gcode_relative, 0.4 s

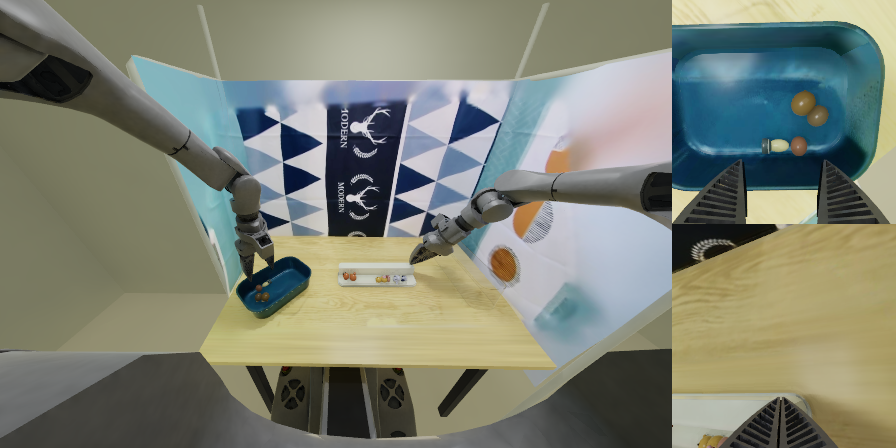R 336 -283 63, 28 39 -88, -4 -91 -41, 0. L 257 295 88, 10 10 -99, -71 70 0, 71. Base. Camera -239 25 578, 86 0 -51, 0 -100 0

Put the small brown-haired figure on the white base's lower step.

T2 G91 G1 X-1.8 Y-2.9 Z-35.7 A0.2 B-0.2 C-0.6 S70.2
